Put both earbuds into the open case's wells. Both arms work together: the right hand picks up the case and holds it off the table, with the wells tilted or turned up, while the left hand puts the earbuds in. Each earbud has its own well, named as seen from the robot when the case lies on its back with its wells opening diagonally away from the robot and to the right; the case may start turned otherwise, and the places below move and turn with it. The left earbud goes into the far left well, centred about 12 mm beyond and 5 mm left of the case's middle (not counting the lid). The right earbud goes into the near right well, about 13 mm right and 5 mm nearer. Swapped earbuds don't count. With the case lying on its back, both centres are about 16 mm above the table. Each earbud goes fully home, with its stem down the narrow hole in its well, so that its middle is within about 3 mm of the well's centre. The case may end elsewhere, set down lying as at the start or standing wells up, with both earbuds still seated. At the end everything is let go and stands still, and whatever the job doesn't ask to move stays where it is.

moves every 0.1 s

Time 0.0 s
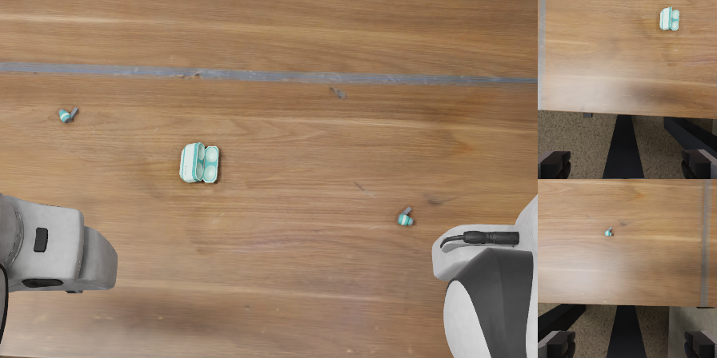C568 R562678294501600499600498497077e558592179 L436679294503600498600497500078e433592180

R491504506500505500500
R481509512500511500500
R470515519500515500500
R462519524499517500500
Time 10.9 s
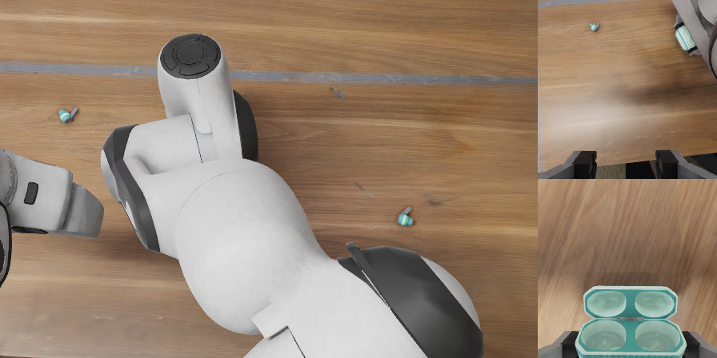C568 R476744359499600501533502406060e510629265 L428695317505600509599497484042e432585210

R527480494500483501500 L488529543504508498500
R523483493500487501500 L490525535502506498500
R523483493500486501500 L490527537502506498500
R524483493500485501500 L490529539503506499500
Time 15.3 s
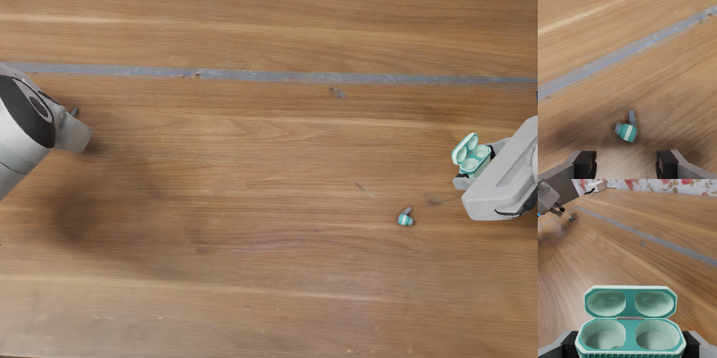C568 R569728348437571531563524574060e582603258 L414742376519594529585499447042e423619279

R512492505515490509500
R511493505515490509500
R509493505514491509500
R507494506511493508500
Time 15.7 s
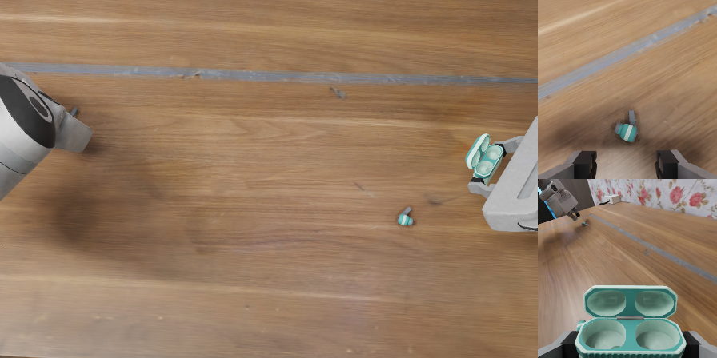C568 R573727347431564534556516582060e586604257 L414742376519594529585499447042e423619279

R506493506513492509500
R505493506515491509500
R506493506516492509500
R506493505516492510500
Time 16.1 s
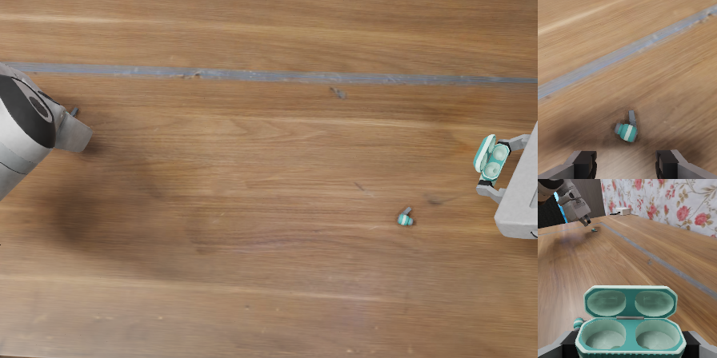C568 R575727347425556536549508587060e590606258 L414742376519594529585499447042e423619279

R505493505517492510500
R503493506513494508500
R501494506509496507500
R499493506505498505500
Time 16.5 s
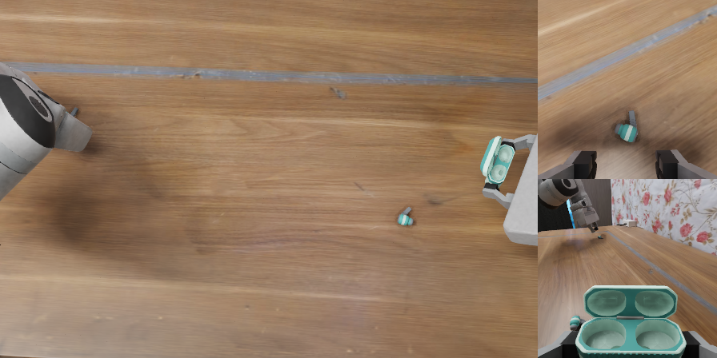C568 R576727347422549538544500590060e593608258 L414742376519594529585499447042e423619279

R498492506503499504500
R498491505502499504500
R499492505502499504500
R500493503502499503500
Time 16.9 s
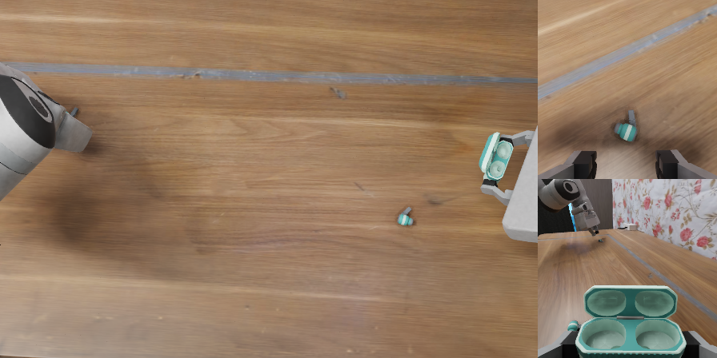C568 R576726348420547539543500590060e594608258 L414742376519594529585499447042e423618279

R501496502
hold
hold
hold
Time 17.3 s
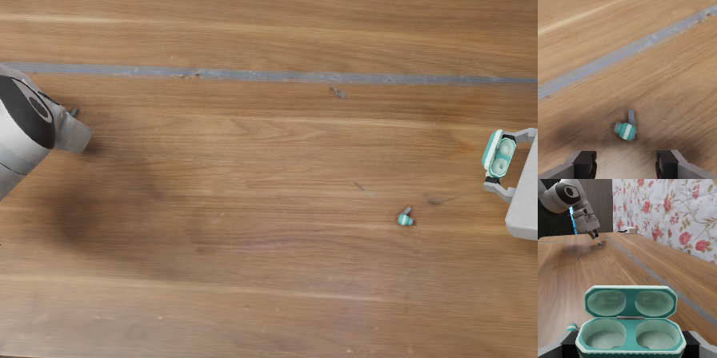C568 R576725348420545539543499590060e594609258 L414742376519594529585499447042e423618278

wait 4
L501505503500501500500
L502510505500502500500
L503515507
L504519509
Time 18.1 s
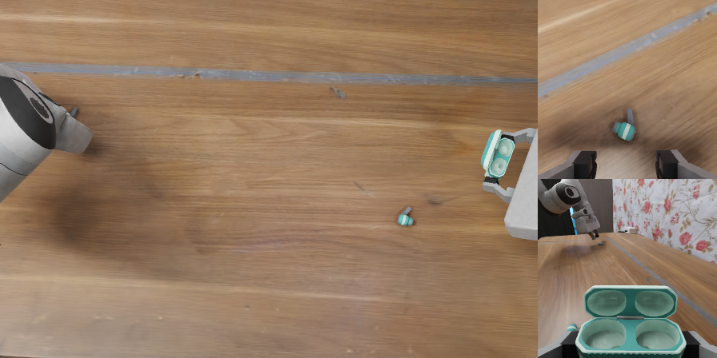C568 R576725348419545539543499590060e594609258 L415743375519594528585499447042e423619279

L504520511500503500500
L503520513
L502518515
L501518515
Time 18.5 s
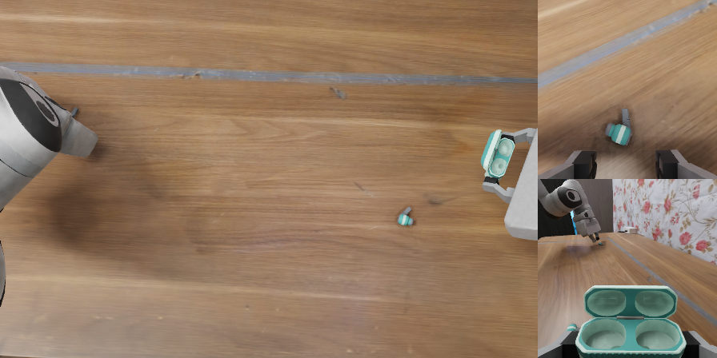C568 R576725348419545539543499590060e594609258 L416747375519594527584498446042e423621280

L500514514
L500513513
L500513513
L501512512
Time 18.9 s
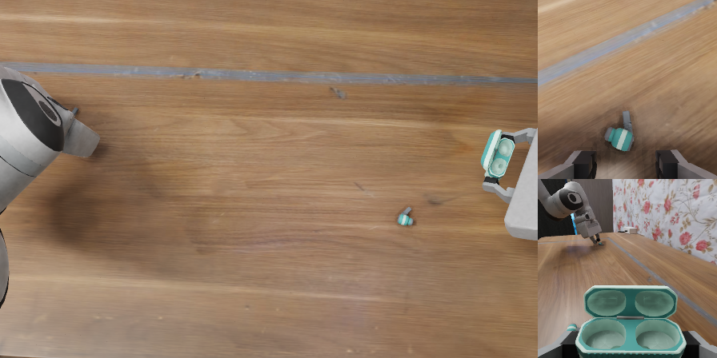C568 R576725348419545539543499590060e594609258 L416749376520594527584498446042e422623282

L501512512
L500510511
L500509511
L499508511
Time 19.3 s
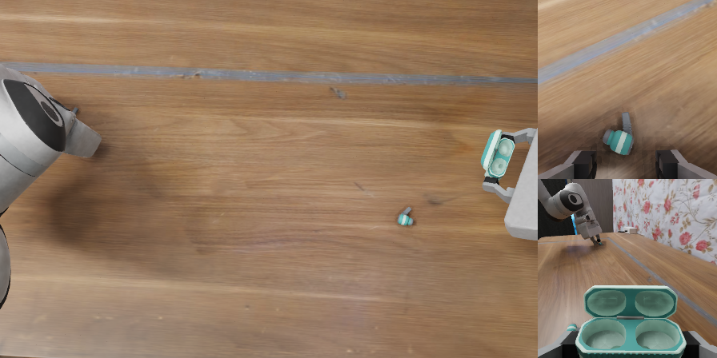C568 R576725348419545539543499590060e594609258 L416749377520594527584498446042e422624282

L499508510
L499507509
L499506506
L499503504
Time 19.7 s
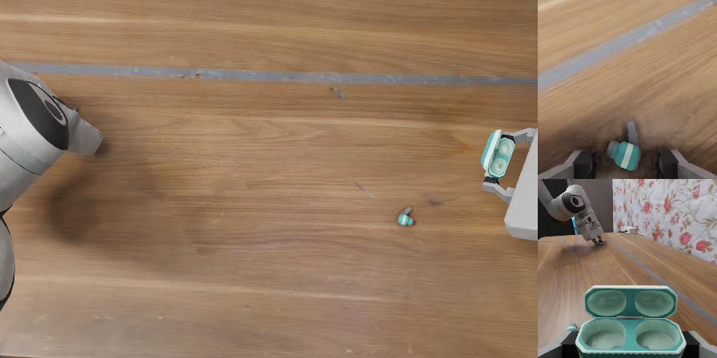C568 R576725348419545539543499590060e594609258 L417751379519594528583499445042e422626283

hold
hold
L499498499
L500498498
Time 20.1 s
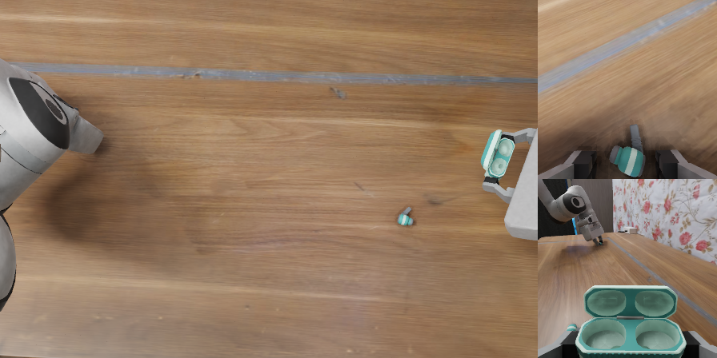C568 R576725348419545539543499590060e594609258 L416752380519594528583500445042e422627284

L500498497
L500498497
L500498497
L500499497
L501499498
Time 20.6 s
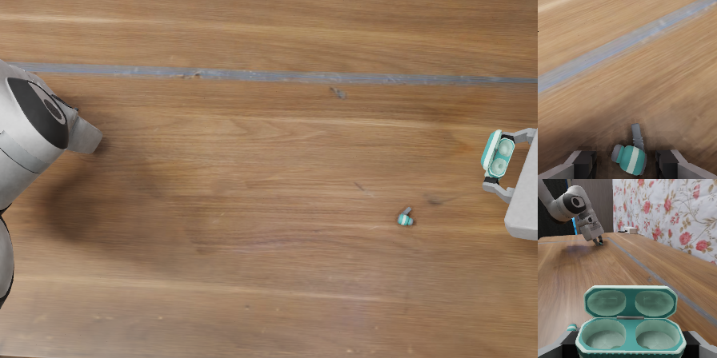C568 R576725348419545539543499590060e594609258 L416752380519594528583499445042e422627284

L501499498
L501499497
L501499497
L501499497
L500498498
L500498499
L500498499
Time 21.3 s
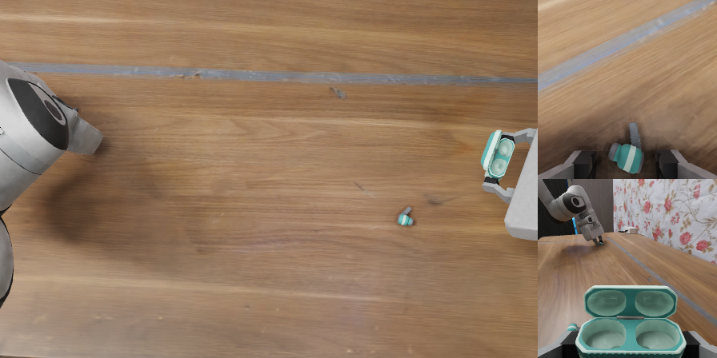C568 R576725348419545539543499590060e594609258 L416752379519594528583499445042e422626284

hold
hold
hold
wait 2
L500500501500500500495
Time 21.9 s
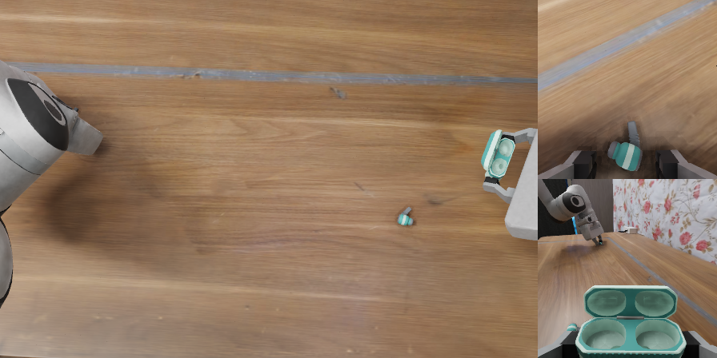C568 R576725348420545539543499590060e594609258 L416751379519594528583499445040e422626283

L500500501500500500495
L500500501500500500495
L500500501500500500495
L500500501500500500495
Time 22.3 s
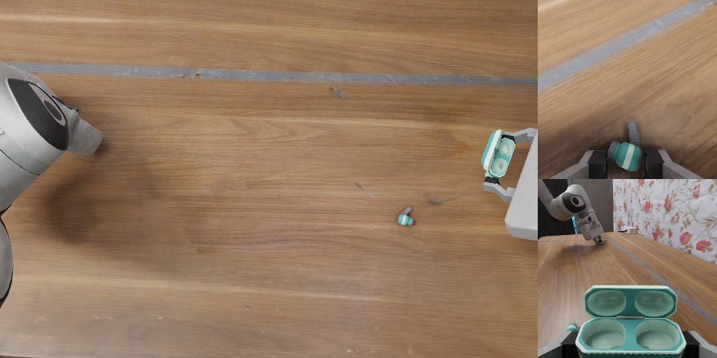C568 R576725348420545539543499590060e594609258 L416751379519594528583499445026e422626283

L500500501500500500495
L500500501500500500495
L500500501500500500495
L500500501500500500495
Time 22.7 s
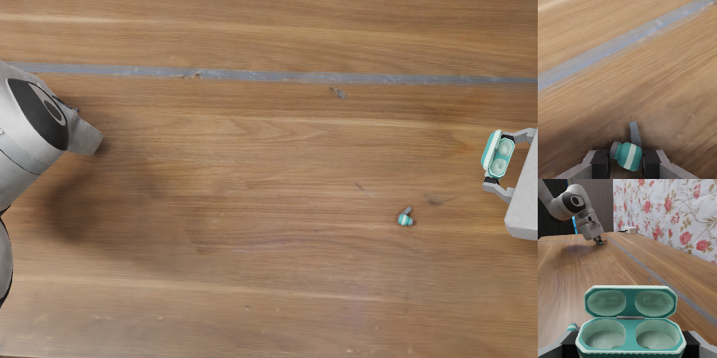C568 R576725348420545539543499590060e594609258 L416751379519594528583499445022e422626283

L500500501500500500495
L500500501500500500495
L504490500496497498508
L509479498493494497500
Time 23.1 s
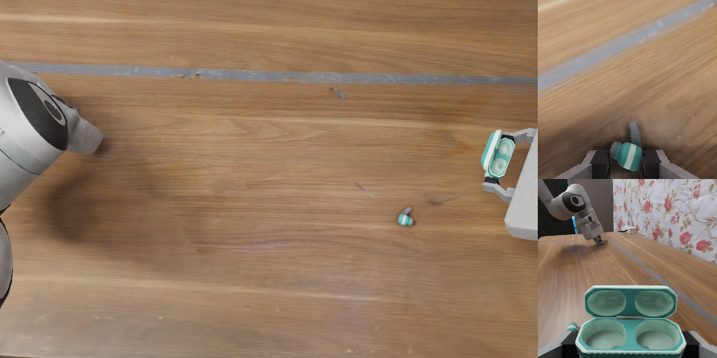C568 R576725348420545539543499590060e594609258 L417751379520594527584498446021e423625283

L526465495488491495500
L543455491484489494500
L551457489484489494500
L551463486485490495500
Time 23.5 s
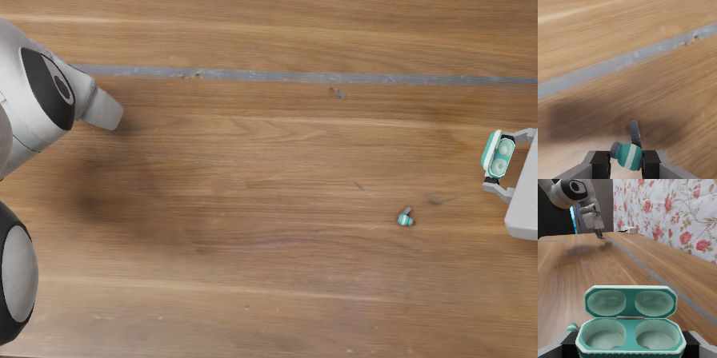C568 R576725348420545539543499590060e594609258 L428739378523596517589486456021e430619280

L547471483486490496500
L530483484489493497500
L529486485490493497500
L531486485489492496500
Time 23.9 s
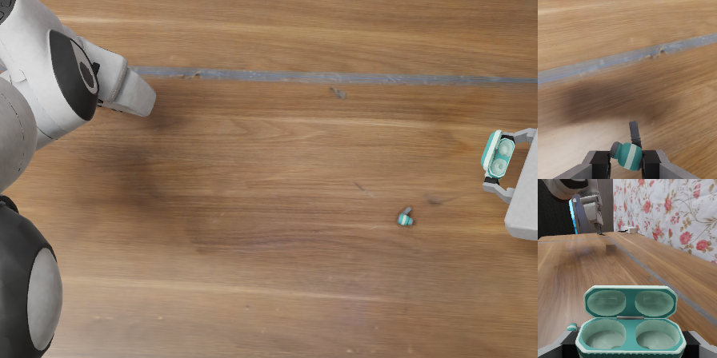C568 R576725348420545539543499590060e594609258 L440733375526596509592479466021e435614276

L538483485488492496500
L531485488490494497500
L534484489490494497500
L536484488489493497500
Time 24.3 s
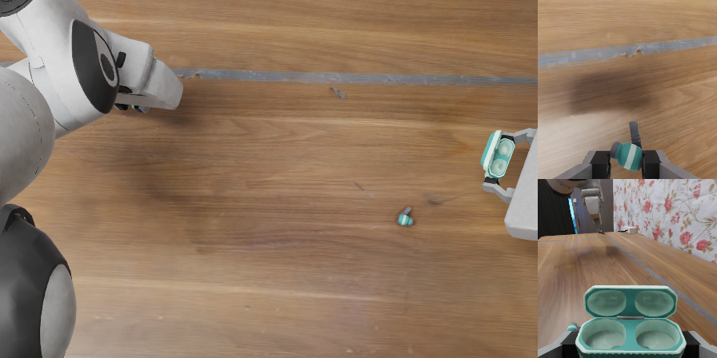C568 R576725348420545539543499590060e594609258 L450729372529596501593473476021e438612274

L540484488488492496500
L532487492491494497500
L534486493491494497500
L537486493490493496500
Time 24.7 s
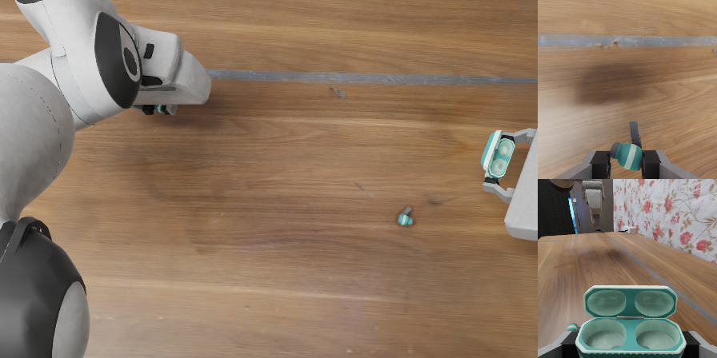C568 R576725348420545539543499590060e594609258 L461725368531595494594468485021e441610272

L543484492488492495500
L536487495491494495500
L539487495491494495500
L542487495490493494500
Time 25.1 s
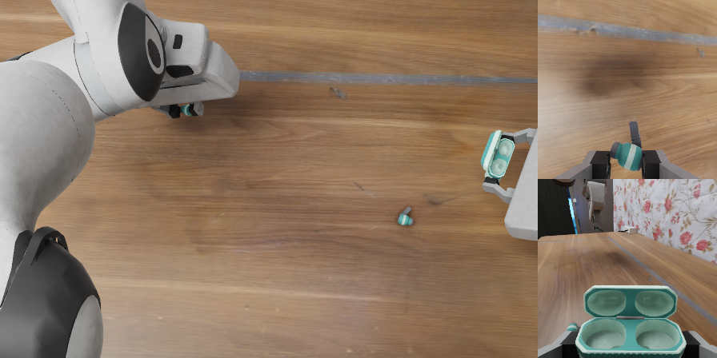C568 R576725348420545539543499590060e594609258 L471722365533593488594466495021e444609271

L548485494489491493500
L540487496491493493500
L542487496491493493500
L544487495490492492500
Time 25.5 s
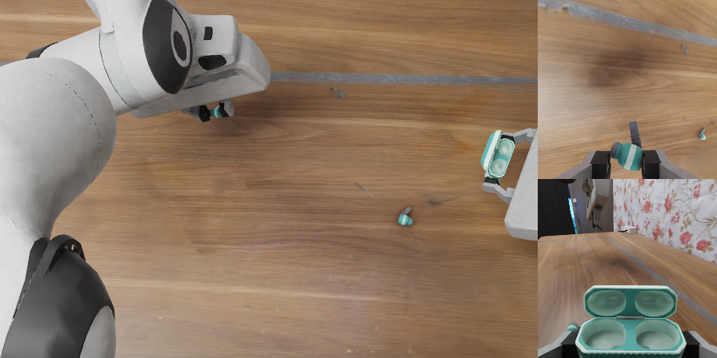C568 R576725348420545539543499590060e594609258 L482718363537591482593463506021e446609271

L549486494489491492500
L541489496491493493500
L543489496491493493500
L545490496490492492500
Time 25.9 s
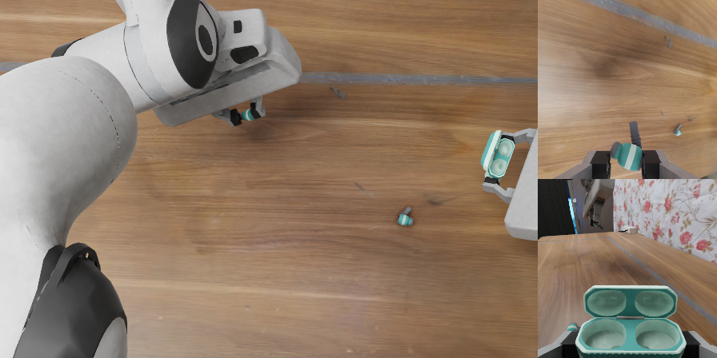C568 R576725348420545539543499590060e594609258 L493715360542588477590461516021e448609270

L550489495488491492500
L542492497490494493500
L544493498490493493500
L546493498489492492500
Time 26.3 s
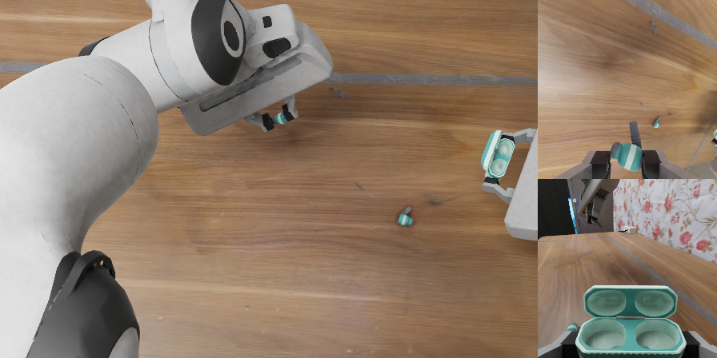C568 R576725348420545539543499590060e594609258 L504712357547584473587460527021e450610270

L552493497488491492500
L543495499491494493500
L545495499490494493500
L547495498489493492500
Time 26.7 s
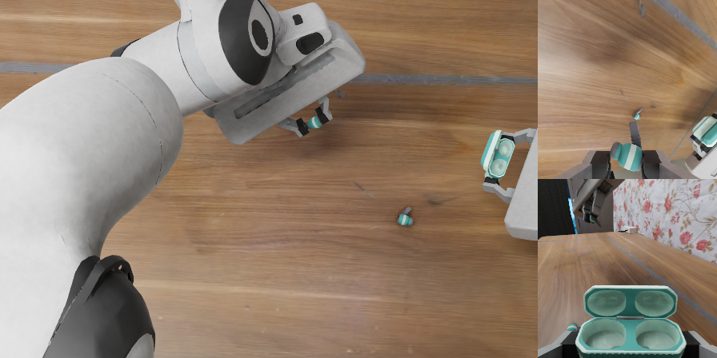C568 R576725348420545539543499590060e594609258 L515710354552580469584460537021e453611271

L552493497488491491500
L543495499490493492500
L545496498490493492500
L547495498489493492500
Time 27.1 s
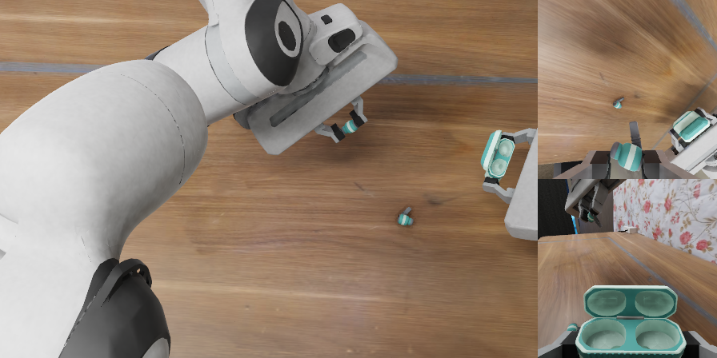C568 R576725348420545539543499590060e594609258 L527708351558574466578460548021e455613271

L552494497488492492500
L544496499490494493500
L545496498490493492500
L548497498489492492500
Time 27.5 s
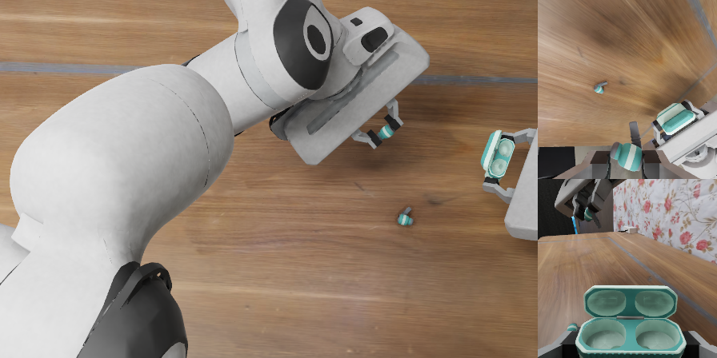C568 R576725348420545539543499590060e594609258 L538706349563569464573463557021e458615272

L553497497488491491500
L544498499491493493500
L546500500491493493500
L548500501491492493500
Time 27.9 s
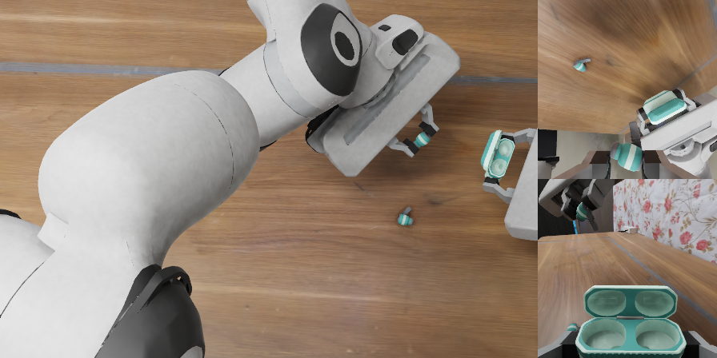C568 R576725348420545539543499590060e594609258 L549705345568563462568467565021e461617273

L554501500490490492500
L545502502492492493500
L546506501492491493500
L544507503492491493500
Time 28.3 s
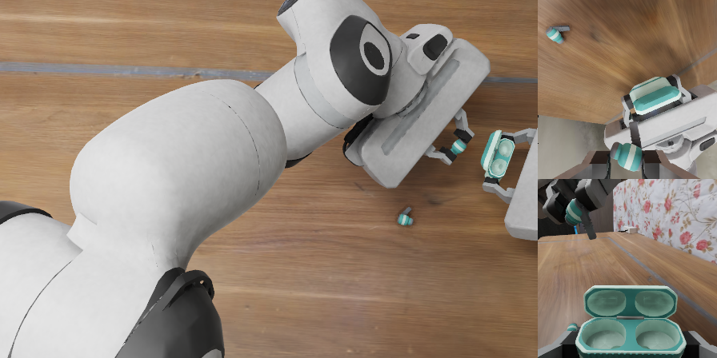C568 R576725348420545539543499590060e594609258 L561705343573557461562471573021e464621274

L543508503492491493500
L540508503493492493500
L535507504494493494500
L527505505496494495500
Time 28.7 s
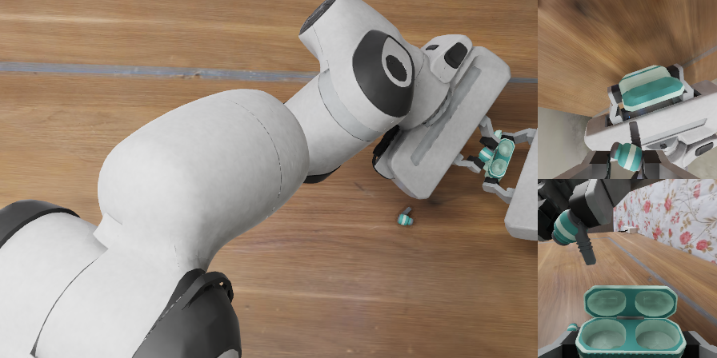C568 R576725348420545539543499590060e594609258 L569707341576552461557474578021e467625276

L522506506496494495500
L519508506497494495500
L518509506497495495500
L518510505497495495500
